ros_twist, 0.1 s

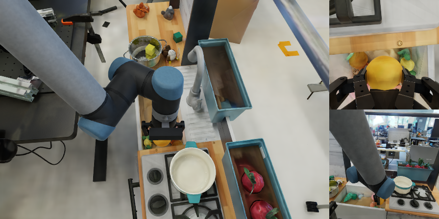R 591 -239 -25, -6 -13 -99, -100 1 6, 53. Camera 580 -488 669, 3 46 -89, 100 -5 1

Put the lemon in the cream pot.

twist: {linear: {x: 0.068, y: -0.035, z: 0.264}, angular: {x: 0.13, y: -0.09, z: -0.28}}
gripper: {position: 0.013}
